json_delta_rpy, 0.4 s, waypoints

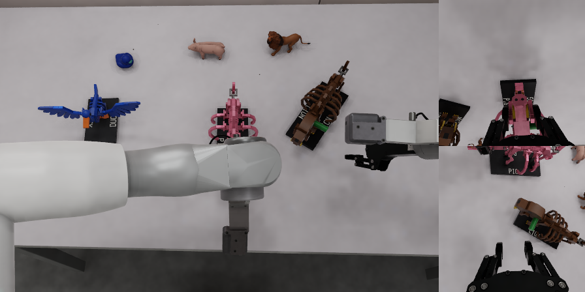R 444 -251 186, 32 45 -83, 94 -8 32, 32. L 443 -36 92, 37 0 -93, 0 100 0, 35. Camera 156 -5 848, 41 0 -91, -3 -100 -1

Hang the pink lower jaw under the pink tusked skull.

{"right": {"rotation": {"roll": 0.0, "pitch": 0.1, "yaw": -0.1}, "grip": 0.45}, "left": {"position": {"x": 5.9, "y": 0.2, "z": 1.0}, "rotation": {"roll": 0.1, "pitch": 2.3, "yaw": 0.1}, "grip": 0.00}}
